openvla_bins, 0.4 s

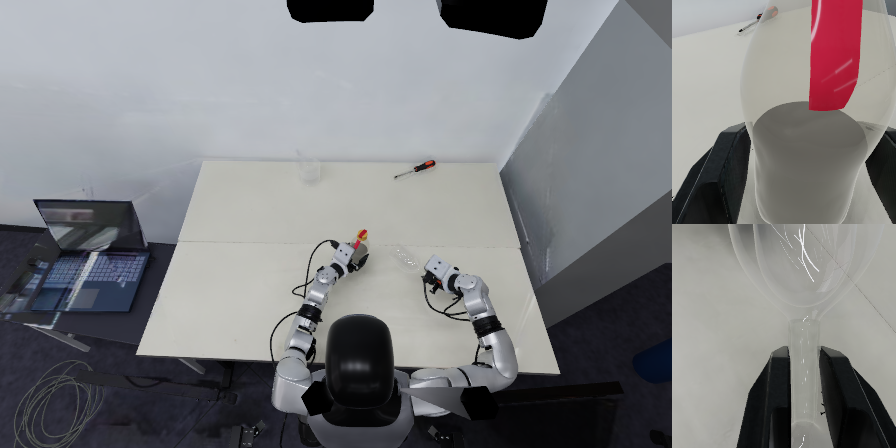R 262 148 1032, -50 -7 87, 60 -75 28, 13. L 72 84 1112, 64 -48 60, 76 53 -38, 57. Camera 1043, -2 -57 -82

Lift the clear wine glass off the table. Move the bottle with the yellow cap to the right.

128 128 128 128 128 128 0 130 125 132 134 135 119 51
